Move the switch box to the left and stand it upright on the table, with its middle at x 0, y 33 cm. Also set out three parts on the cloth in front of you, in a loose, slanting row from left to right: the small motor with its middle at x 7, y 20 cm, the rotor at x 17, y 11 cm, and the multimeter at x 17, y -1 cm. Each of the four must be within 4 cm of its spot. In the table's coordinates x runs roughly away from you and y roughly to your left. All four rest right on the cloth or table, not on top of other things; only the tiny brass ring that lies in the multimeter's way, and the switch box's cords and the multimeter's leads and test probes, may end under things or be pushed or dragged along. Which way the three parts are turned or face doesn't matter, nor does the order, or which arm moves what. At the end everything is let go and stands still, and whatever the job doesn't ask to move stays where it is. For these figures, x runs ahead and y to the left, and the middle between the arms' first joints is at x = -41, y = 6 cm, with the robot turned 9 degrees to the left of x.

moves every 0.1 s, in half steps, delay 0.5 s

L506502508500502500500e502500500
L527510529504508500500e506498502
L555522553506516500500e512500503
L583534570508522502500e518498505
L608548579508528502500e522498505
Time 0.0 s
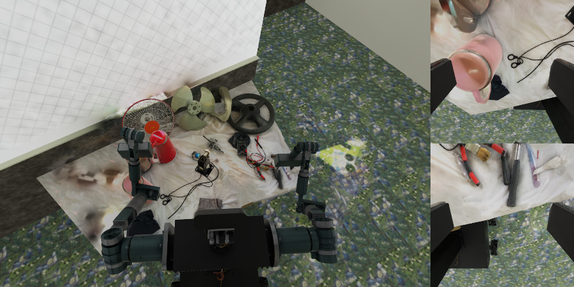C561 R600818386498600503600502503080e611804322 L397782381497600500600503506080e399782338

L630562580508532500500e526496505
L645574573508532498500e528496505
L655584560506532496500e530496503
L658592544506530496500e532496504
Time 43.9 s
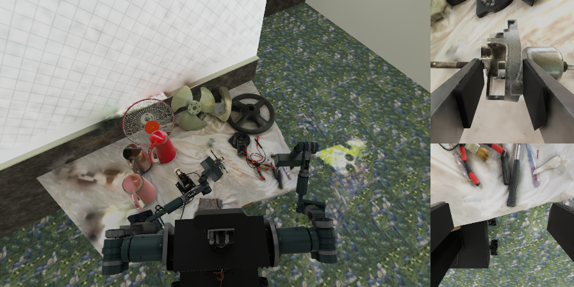C561 R600818386498600503600502503080e611804322 L501857413532566568561541432031e414809305

L498504500
L500504500
L500506500
L500506500
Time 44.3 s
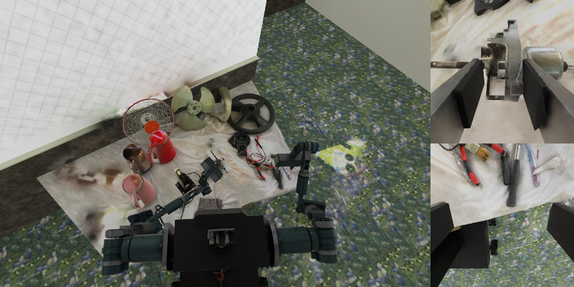C561 R600818386498600503600502503080e611804322 L501858413532566568561541432031e414809305

L500504500e496496508
L500504500e496496508
L500504500
L500506500
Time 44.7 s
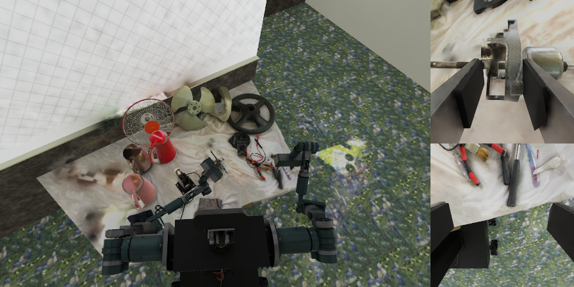C561 R600818386498600503600502503080e611804322 L501859413532566568561541432031e414809305

L500506500
L500506500
L500504500
hold
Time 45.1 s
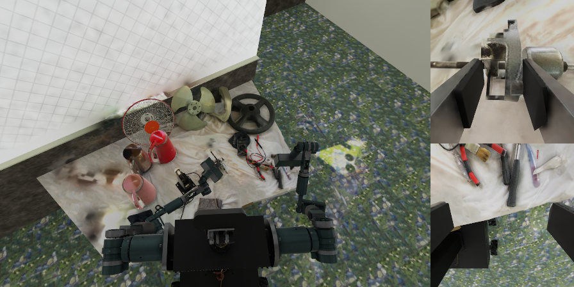C561 R600818386498600503600502503080e611804322 L501860413532565568562540433031e414809305

hold
hold
hold
L498498498500498500540
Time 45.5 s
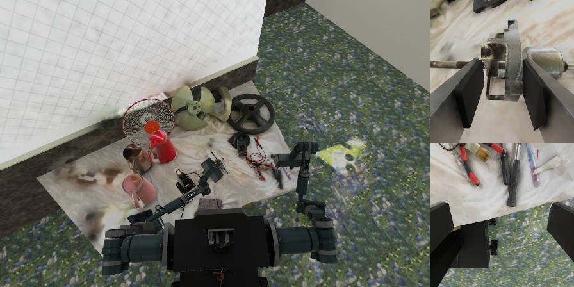C561 R600818386498600503600502503080e611804322 L501860413533565569563540433031e414809305

L498498498500498500540
L498490490500500500533
L497482484500500500510
L497478482
L495478482
L497482484
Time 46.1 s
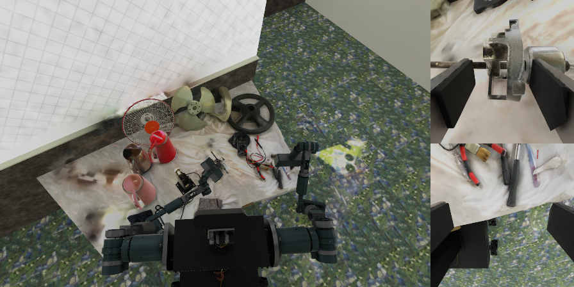C561 R600818386498600503600502503080e611804322 L501860413532565569562541433070e414809305

L498492492
hold
hold
hold
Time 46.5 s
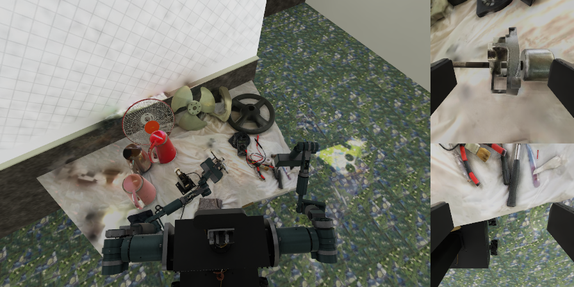C561 R600818386498600503600502503080e611804322 L500856411532565569562541433079e413810304

L494496506498498500500e500498504
L475490517498492502500e498496510
L450480534496484504500e495492516
L426470546492478504500e495488524
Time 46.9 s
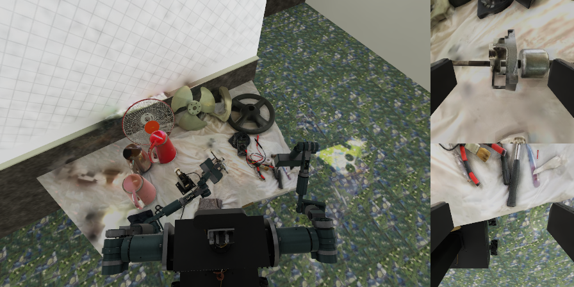C561 R600818386498600503600502503080e611804322 L500854409532565569562541433079e412811303

L405458555492472504500e493486530
L389448557490466504500e490482536
L377438552486464503500e490478542
L372428544484462501500e490474544
L370420532484460499500e488470545
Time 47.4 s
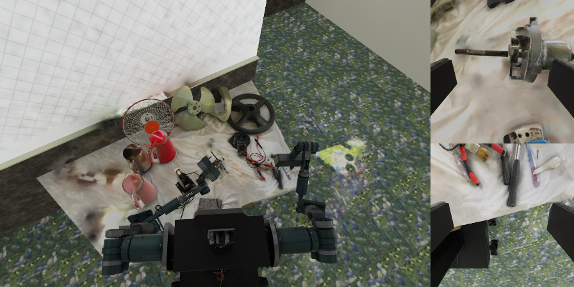C561 R600818386498600503600502503080e611804322 L490852414523569569568539438079e411809306

L371414518482462499500e488468547
L376410504480462497500e488464547
L386406490480464493500e488462547
L399404477480468493500e488462543
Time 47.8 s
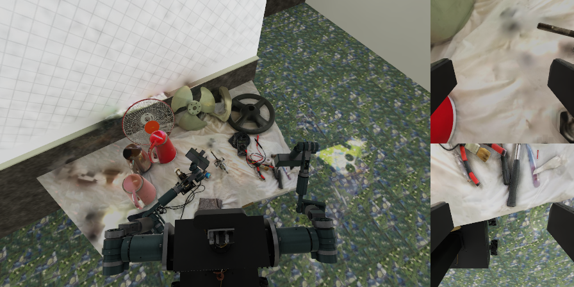C561 R600818386498600503600502503080e611804322 L464840424503577564581536454079e409805314

L409404468480470493500e490460544
L420408460480474491500e490460540
L432414453483478489500e490462536
L442420451485480489500e493464530
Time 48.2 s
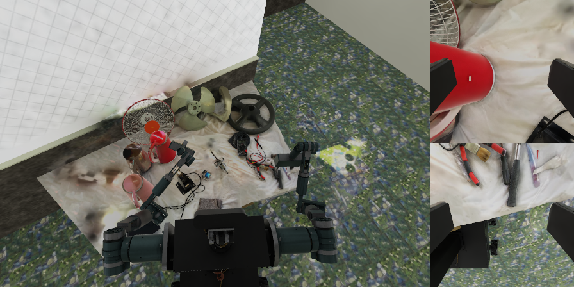C561 R600818386498600503600502503080e611804322 L438822424488586550592529473079e407798323

L452428452484484491500e495466528
L462438456486488493500e495470524
L472450465490492494500e495476518
L479464473494494496500e495484512
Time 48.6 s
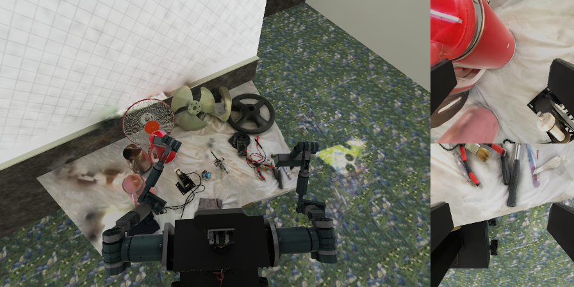C561 R600818386498600503600502503080e611804322 L420803415485593533597520488079e405790332

L489478485e498490506
L496492496e500496502
hold
hold
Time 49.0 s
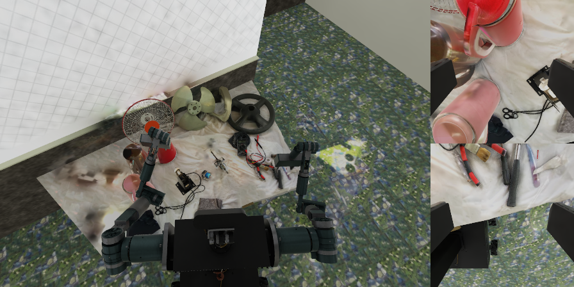C561 R600818386498600503600502503080e611804322 L412791405487597521599514495079e403784336

hold
hold
L493496486496498496500e498498500
L472488453486492491500e492498502
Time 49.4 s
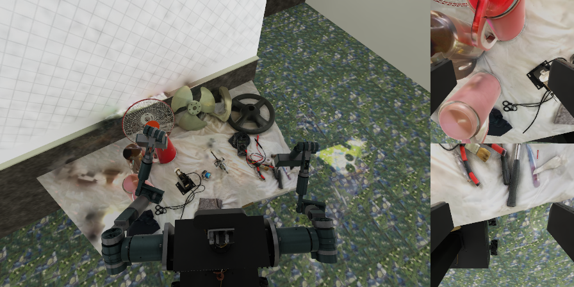C561 R600818386498600503600502503080e611804322 L410788404488597520599513497079e403782338

L450480419479488489500e484498499
L441476405477486487500e480498499
L448476411481488489500e482498499
L465482440488492493500e488500499
L487492477e496500500
L498498496
hold
